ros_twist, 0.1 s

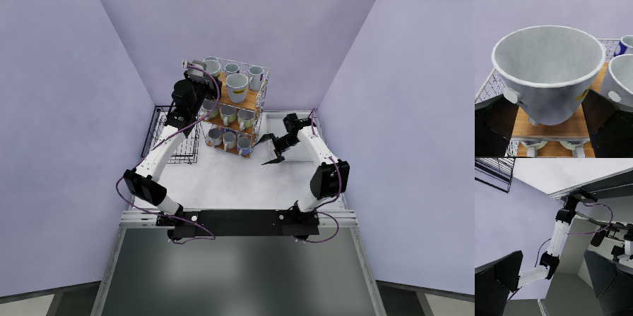R 243 -112 252, -10 76 -64, -84 -41 -35, 91. L 458 101 488, 93 -34 13, -35 -94 0, 77. Camera -181 -1 956, 50 0 -87, -1 -100 -1

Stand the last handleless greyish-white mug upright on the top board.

right_twist: {linear: {x: 0.000, y: 0.000, z: 0.000}, angular: {x: 0.00, y: 0.00, z: 0.00}}
right_gripper: {position: 0.091}
left_twist: {linear: {x: 0.004, y: 0.001, z: -0.035}, angular: {x: 0.00, y: 0.00, z: 0.00}}
left_gripper: {position: 0.036}
